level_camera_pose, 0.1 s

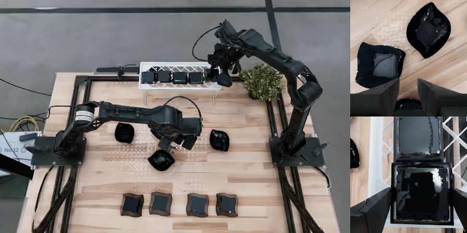R 160 874 588, -42 91 1, 0 0 100, 60. L -3 947 349, 8 97 21, 86 4 -50, 25. Camera 1049, 0 91 41, 100 0 0
R540719397458591501500500600060 L499737337508597521586504450025

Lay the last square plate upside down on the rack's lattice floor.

R540721397458591501500500600073 L496736336496595532579523443026
